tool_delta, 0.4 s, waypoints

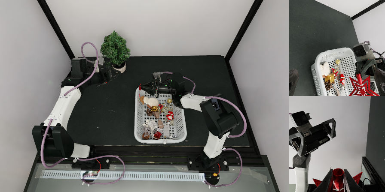R -38 716 514, -99 1 13, 1 100 -2, 13. L -179 668 555, 73 44 52, 63 -72 -28, 92. Camera 941, -3 84 54, 100 4 0

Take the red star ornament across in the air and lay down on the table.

R500500500500500500487 L411527502463484453501
